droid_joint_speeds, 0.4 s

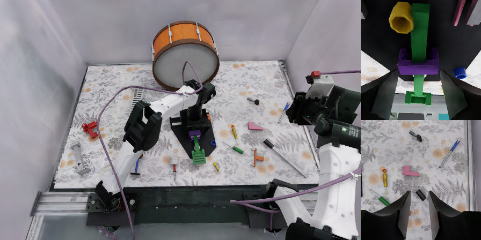R joints -20 51 61 -46 -17 -12, 256 -355 261, 82 1 -57, 1 -100 0, 25. L joints -45 138 120 -75 3 -52, 284 -26 40, -7 0 -100, 12 -99 -1, 64. Camera -126 23 853, 51 2 -86, 0 -100 -2

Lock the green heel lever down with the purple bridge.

[0.00, 0.00, 0.00, 0.00, 0.00, 0.00, 0.72, 0.11, -0.13, -0.12, 0.13, 0.26, 0.41, 0.89]
